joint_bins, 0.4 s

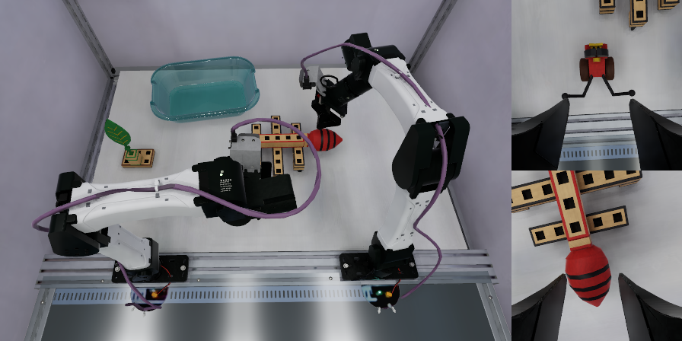R joints 10 108 100 -67 -34 -64, 379 -165 174, 10 59 -80, 98 -19 -2, 52. L joints -83 86 86 -80 -43 -75, 128 44 231, 69 -4 -72, -6 -100 1, 63. Camera -165 17 872, 48 0 -88, -1 -100 -1

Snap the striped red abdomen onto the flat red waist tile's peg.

139 133 103 162 127 127 153 133 128 88 158 134 133 190
